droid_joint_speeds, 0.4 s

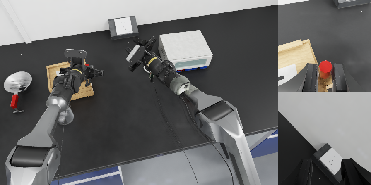R joints 14 144 -114 -26 -22 -15, 670 -88 157, 91 40 -7, 34 -68 65, 33. L joints -17 136 -115 -3 20 4, 626 109 118, 78 -24 -57, -31 -95 -2, 15. Camera 18 34 778, 55 -13 -82, -23 -97 0

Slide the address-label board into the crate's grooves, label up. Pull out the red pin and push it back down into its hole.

[0.00, 0.00, 0.00, 0.00, 0.00, 0.00, 0.66, 0.00, 0.03, 0.00, -0.01, -0.03, 0.01, 1.00]
